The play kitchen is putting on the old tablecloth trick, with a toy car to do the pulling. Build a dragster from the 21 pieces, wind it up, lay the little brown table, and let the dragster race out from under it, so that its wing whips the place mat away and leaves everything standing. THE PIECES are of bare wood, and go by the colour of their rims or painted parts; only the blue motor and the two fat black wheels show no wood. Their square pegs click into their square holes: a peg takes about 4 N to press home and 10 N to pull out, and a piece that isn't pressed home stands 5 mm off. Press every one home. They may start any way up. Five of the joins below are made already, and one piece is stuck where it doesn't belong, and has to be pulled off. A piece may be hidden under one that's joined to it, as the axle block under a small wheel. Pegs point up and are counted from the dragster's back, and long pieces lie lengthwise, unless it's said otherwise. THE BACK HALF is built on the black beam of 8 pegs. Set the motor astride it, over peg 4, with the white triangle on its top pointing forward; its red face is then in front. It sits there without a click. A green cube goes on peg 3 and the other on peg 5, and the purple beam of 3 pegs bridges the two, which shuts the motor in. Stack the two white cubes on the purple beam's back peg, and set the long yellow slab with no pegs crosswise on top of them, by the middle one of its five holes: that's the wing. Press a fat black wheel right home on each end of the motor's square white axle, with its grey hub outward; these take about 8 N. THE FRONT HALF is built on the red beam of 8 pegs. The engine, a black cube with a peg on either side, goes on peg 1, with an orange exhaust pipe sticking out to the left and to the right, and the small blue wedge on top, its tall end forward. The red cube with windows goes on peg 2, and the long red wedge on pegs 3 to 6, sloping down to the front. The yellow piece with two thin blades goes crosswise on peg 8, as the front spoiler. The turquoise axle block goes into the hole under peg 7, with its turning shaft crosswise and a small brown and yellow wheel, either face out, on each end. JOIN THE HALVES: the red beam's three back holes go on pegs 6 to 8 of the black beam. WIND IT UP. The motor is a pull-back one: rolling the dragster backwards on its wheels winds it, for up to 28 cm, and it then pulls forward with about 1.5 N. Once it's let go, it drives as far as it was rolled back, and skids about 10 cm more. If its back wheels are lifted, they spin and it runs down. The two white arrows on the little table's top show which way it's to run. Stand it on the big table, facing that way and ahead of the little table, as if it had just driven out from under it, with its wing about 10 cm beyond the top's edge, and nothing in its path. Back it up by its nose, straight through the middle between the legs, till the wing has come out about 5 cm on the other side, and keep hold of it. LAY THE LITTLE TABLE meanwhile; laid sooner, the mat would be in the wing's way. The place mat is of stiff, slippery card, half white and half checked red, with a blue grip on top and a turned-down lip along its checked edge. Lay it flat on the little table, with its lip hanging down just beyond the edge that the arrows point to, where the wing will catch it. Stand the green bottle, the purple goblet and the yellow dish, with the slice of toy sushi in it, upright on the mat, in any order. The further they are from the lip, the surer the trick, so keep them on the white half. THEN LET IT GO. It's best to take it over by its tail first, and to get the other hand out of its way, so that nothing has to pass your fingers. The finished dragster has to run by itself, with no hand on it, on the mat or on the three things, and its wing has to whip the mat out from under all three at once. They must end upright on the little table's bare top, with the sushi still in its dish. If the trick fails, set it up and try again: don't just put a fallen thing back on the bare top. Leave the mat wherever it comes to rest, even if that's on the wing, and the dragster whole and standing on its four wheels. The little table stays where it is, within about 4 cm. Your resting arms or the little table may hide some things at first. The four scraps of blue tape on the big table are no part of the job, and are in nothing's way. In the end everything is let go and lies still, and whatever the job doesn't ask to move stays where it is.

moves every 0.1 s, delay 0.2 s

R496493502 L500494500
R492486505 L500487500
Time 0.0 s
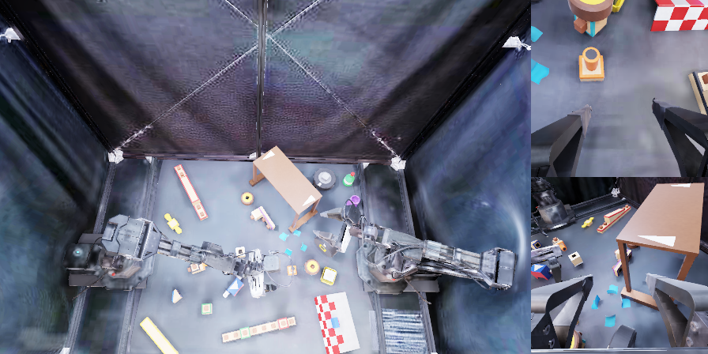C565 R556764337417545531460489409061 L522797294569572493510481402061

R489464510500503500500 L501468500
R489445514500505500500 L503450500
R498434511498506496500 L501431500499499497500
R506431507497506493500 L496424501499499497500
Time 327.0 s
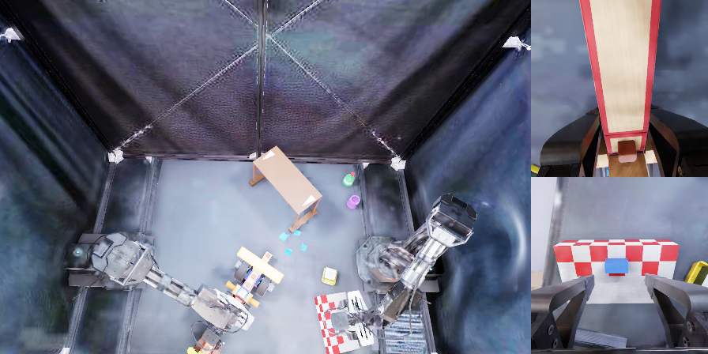C565 R573790264469595493521500402058 L486796277510597524415496553031

L504484546499506496490
L502487549500507496490
L498489549500507496490
L496491549500507496490
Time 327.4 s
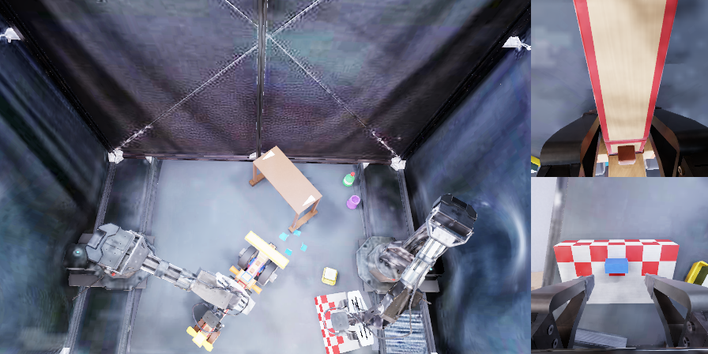C565 R573790264469595493521500402058 L487793290513597522419497558031

L493491548500507497490
L492491547500507497490
L489491546500507497490
L488491545500507496490
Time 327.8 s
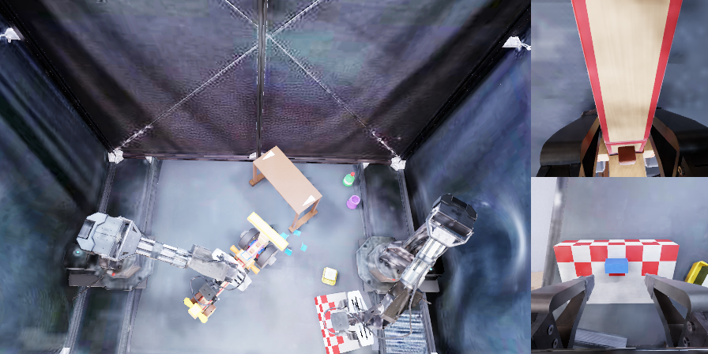C565 R573790264469595493521500402058 L485792307515597521424498565031

L485492544500507496490
L483493544500507497490
L483495539501506497490
L484496535501506497490
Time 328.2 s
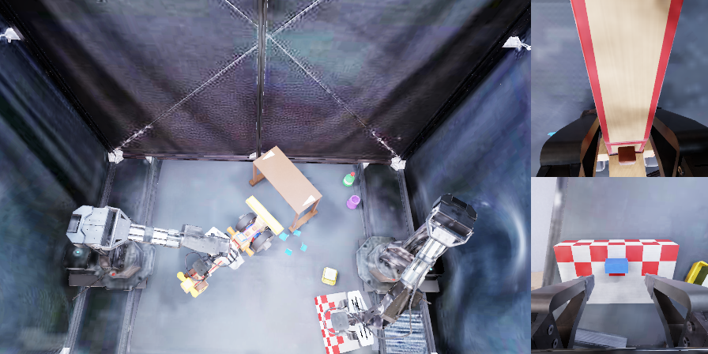C565 R573790264469595493521500402058 L480792323517597518430499572031

L490502522501504497490
L495507512501503497490
L498511505
L498514503
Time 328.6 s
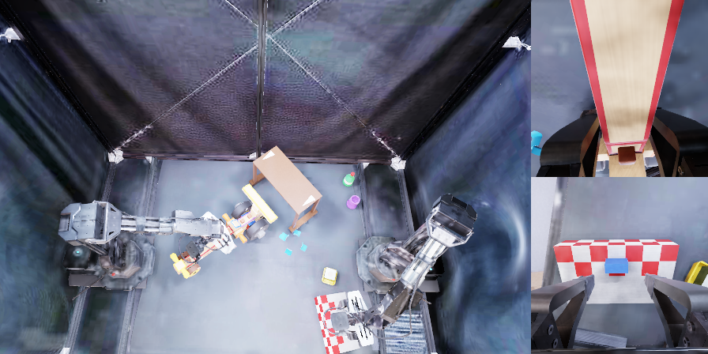C565 R573790264469595493521500402058 L475793334520596518434500575031

L498513502
L497513501
L497510501
L497508501
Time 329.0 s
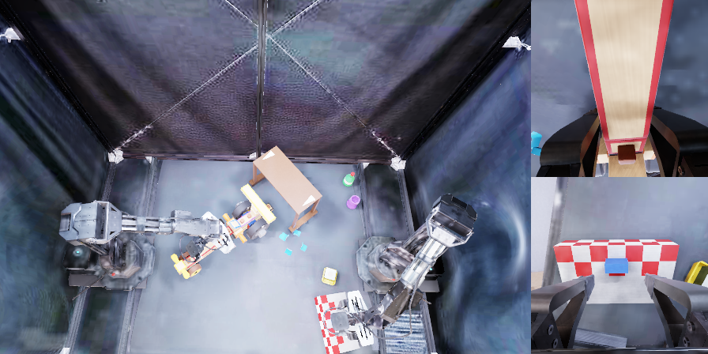C565 R573790264469595493521500402058 L475795335522596518435501576031

L497506501
L498505501
L498505501
L498505501
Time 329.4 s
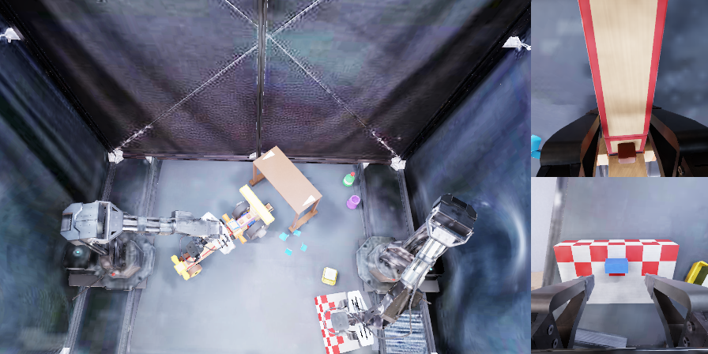C565 R573790264469595493521500402058 L475796335522596518435501576031

L497504501
L498502501
hold
hold
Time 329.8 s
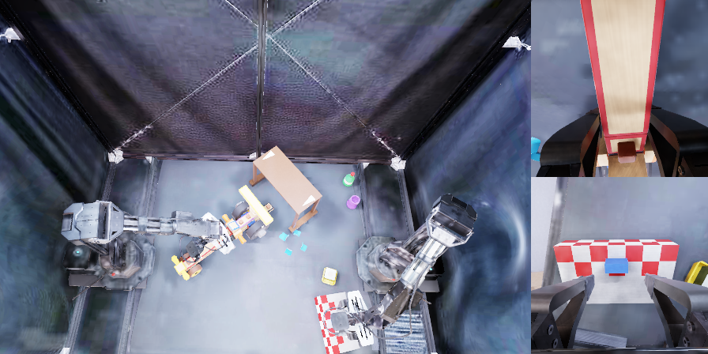C565 R573790264469595493521500402058 L475797335522596518436500577031

hold
hold
hold
L500500500500500500528
L500500500500500500528
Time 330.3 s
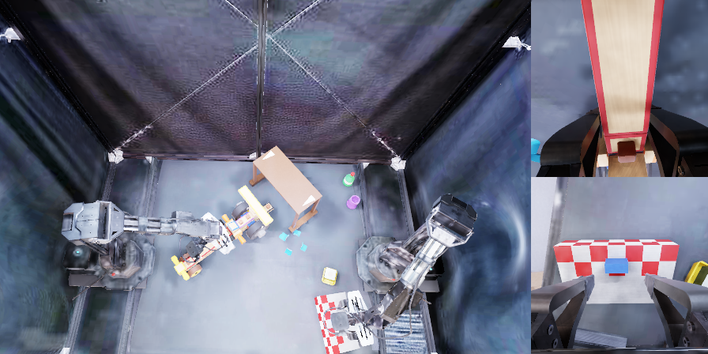C565 R573790264469595493521500402058 L475797335522596518436500577031

L500500500500500500520
L502500498
L502499498
L501500498
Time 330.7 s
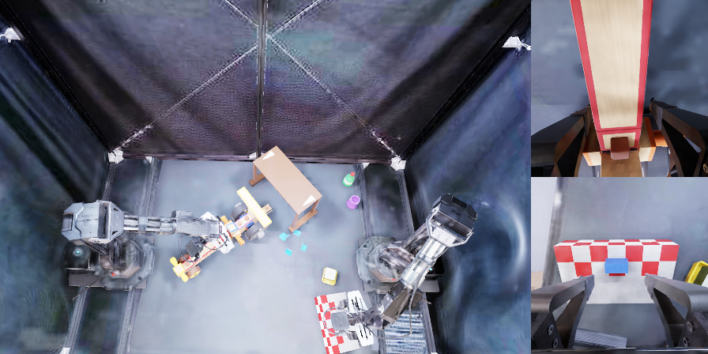C565 R573790264469595493521500402058 L474798335521596518435500576057

L501500498
L501499498
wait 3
L500498499
L499496499
L498485497
L496475496
L495465493
L496460492
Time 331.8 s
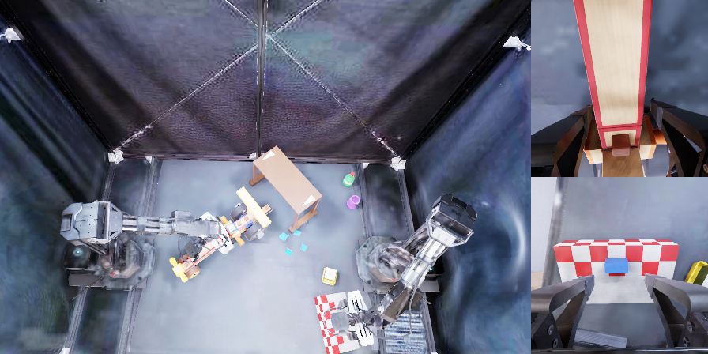C565 R573790264469595493521500402058 L473796334520596518435499576057

L485463480503499498500
L476466469505498498500
L462477459509498495500
L452488457511498493500
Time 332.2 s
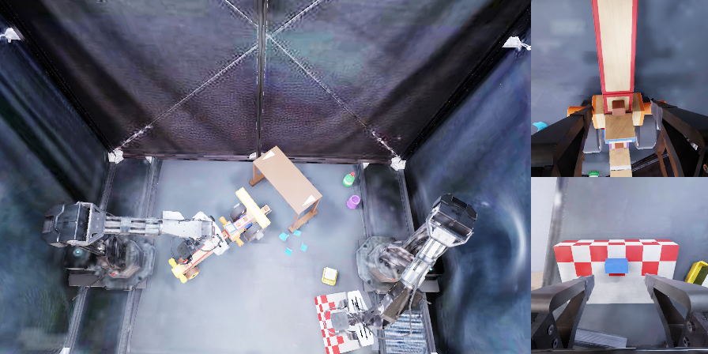C565 R573790264469595493521500402058 L469784330522595520433499575057

L450506463510501491500
L452520470509504490500
L465527483507505492500
L476527491505506494500
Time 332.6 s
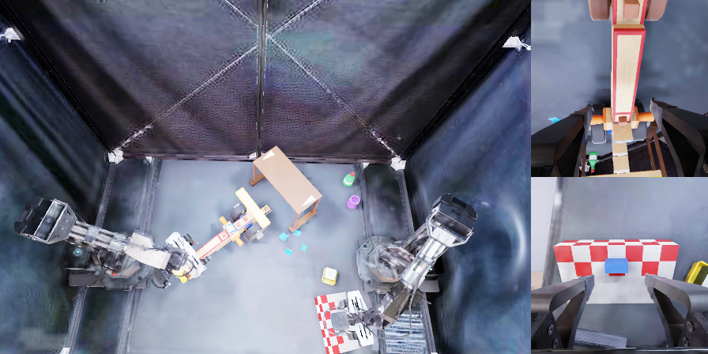C565 R573790264469595493521500402058 L453781315531590530431500572057

L488519499503504498500
L495510501
L498505502
L499504502
